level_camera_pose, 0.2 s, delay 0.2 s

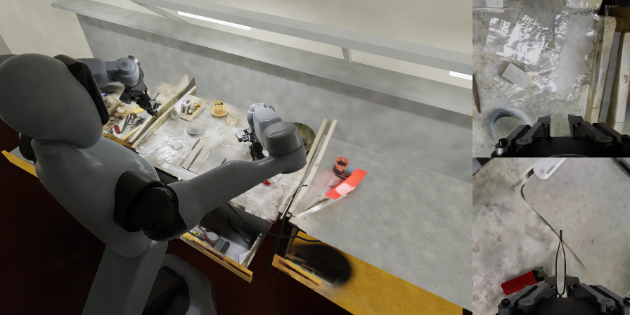R 89 956 811, 0 100 0, -39 0 92, 11. L -388 830 1027, 9 95 29, -93 -2 37, 22. Camera 1009, 0 74 67, 100 0 0
R522739453500600500461500592011 L403708507509595529407498537022

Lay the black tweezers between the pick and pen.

R520736453500600500459500591000 L403708507509595529407498537024
